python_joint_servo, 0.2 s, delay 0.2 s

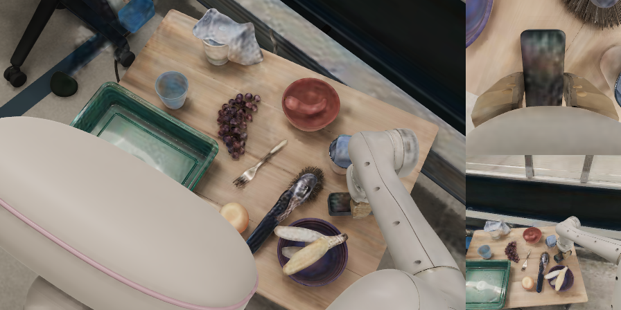R joints -19 56 53 71 -43 75 -83, 582 -192 47, 0 0 -100, 88 48 0, 47. Camera 39 -147 1310, 38 19 -91, 45 -89 0
arm.servo_j([-0.337, 0.980, 0.930, 1.238, -0.753, 1.314, -1.456])
arm.gripper.move(0.047)

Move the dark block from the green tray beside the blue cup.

arm.servo_j([-0.334, 1.010, 0.922, 1.244, -0.776, 1.288, -1.448])
arm.gripper.move(0.002)
